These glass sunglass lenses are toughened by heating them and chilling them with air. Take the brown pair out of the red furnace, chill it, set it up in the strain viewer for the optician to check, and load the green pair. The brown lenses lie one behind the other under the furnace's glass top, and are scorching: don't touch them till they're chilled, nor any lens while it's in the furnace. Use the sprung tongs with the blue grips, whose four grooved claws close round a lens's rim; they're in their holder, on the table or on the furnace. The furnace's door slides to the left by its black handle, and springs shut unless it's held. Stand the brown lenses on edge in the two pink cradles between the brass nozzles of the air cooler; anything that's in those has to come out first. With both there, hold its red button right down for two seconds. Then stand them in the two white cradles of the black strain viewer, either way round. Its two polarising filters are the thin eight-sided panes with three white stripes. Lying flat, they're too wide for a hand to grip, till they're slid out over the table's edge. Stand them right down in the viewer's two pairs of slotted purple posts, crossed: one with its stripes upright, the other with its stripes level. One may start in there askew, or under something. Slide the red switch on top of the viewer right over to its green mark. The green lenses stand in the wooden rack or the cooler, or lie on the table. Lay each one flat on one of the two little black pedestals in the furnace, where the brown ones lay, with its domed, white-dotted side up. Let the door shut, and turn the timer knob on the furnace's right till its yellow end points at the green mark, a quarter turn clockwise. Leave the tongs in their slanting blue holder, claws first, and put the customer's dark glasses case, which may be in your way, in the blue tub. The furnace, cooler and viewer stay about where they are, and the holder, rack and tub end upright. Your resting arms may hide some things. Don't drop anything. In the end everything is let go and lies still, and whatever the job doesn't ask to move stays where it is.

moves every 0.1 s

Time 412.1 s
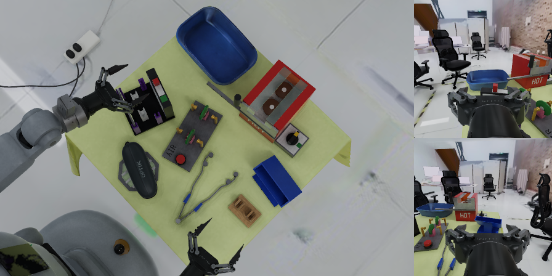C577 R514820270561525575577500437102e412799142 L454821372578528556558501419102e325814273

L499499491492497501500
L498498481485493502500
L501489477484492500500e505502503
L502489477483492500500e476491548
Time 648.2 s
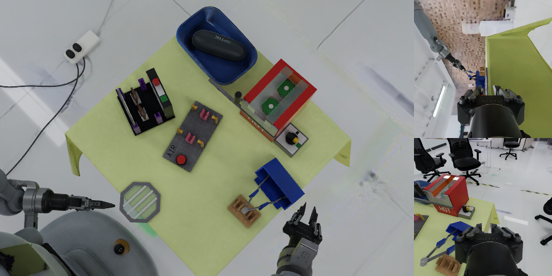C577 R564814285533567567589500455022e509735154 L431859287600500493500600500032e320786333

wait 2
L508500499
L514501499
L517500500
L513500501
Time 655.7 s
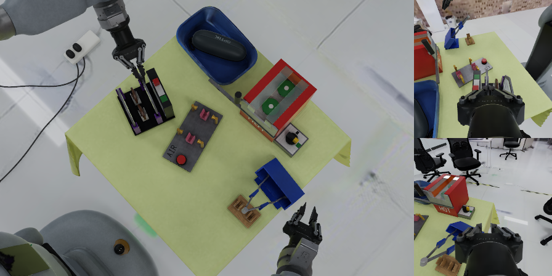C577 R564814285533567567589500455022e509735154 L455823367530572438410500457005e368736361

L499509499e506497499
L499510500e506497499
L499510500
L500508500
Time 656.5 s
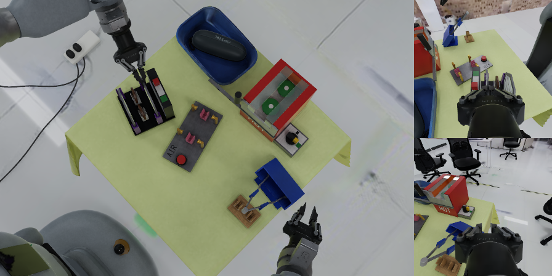C577 R564814285533567567589500455022e509735154 L455829366530572437410500457005e371737360

L499510500
L499509500499499500496e506500499
L499509500e507500499
L499509501
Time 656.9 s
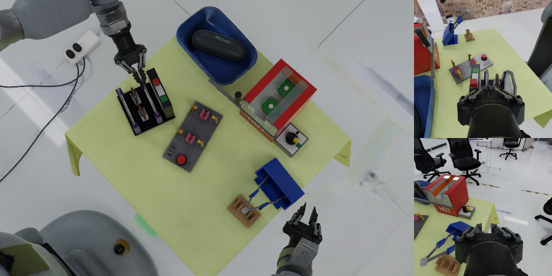C577 R564814285533567567589500455022e509735154 L455832366530572437410500456005e372738360

L500505500
L499504500500500500514
L499502500500500500510
L499502500500500500507
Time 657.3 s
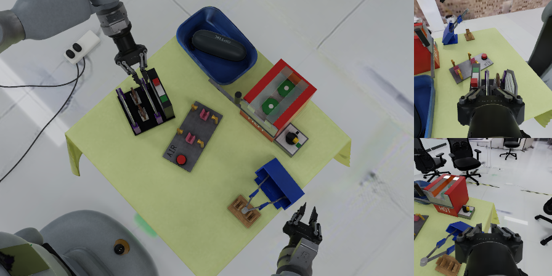C577 R564814285533567567589500455022e509735154 L455833367531572437410500456013e373738360

L499502500
L499502500
L499502499
L499502498
L499502498
L499502499
L499502499
L499502499
L498502498
L498502498
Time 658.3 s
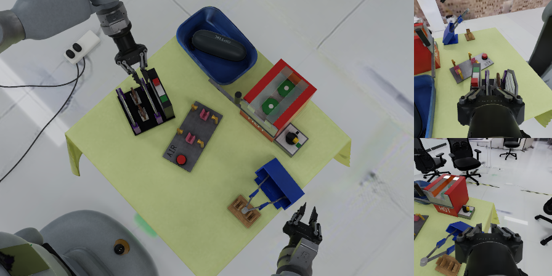C577 R564814285533567567589500455022e509735154 L456833367531572437410500456014e373738360

L498502498
L498502500
L498502500
L498502500
L498502499
L498502499
L498501500
L498501500
L498501500
L499501500
L499501500
L498502500
L498502500
L499501500
hold
L499501499
L499501499
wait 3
L496493505502500502500
L493485511505501503500
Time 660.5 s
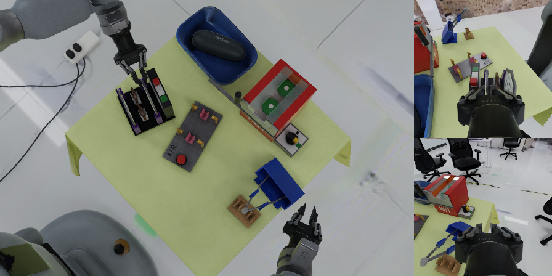C577 R564814285533567567589500455022e509735154 L454831368529573439410499457014e373737360

L496479516507501503500
L498480516507500504500
L510491514508500504492
L522501513509501504492
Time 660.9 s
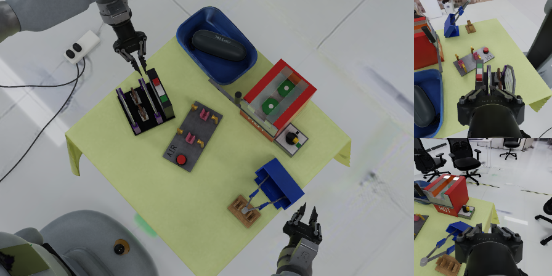C577 R564814285533567567589500455022e509735154 L456826375525581447410499457007e374731360

L518503505505501503495
L511504499503499501495
L507508495
L508505486e507492498
